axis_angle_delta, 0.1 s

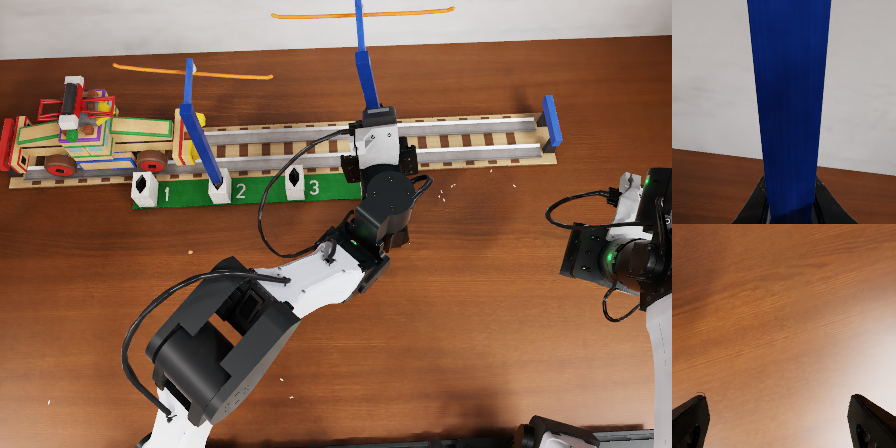R 250 -333 191, 36 -13 -92, -33 -94 0, 68. L 470 -51 217, 100 1 0, 1 -98 18, 16. Camera 29 22 899, 37 -1 -93, -4 -100 0

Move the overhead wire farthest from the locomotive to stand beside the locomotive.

right position: 0.0 0.0 0.0; gripper: 6.8
left position: -0.9 0.3 0.4; rotation: 0.68 0.59 -0.44 2.2; gripper: 0.0
